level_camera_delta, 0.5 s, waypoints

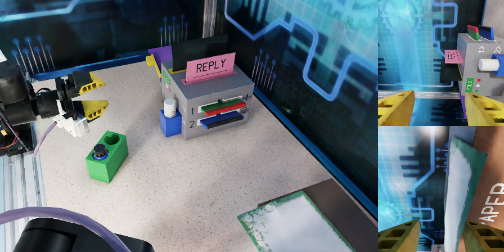R 196 536 187, 85 4 53, -1 100 -7, 40. L -184 437 582, 92 0 38, 1 100 -1, 49. Camera 658, 2 67 74, 100 -3 0

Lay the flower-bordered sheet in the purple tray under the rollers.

R503514498501504510473 L500500500500500500501
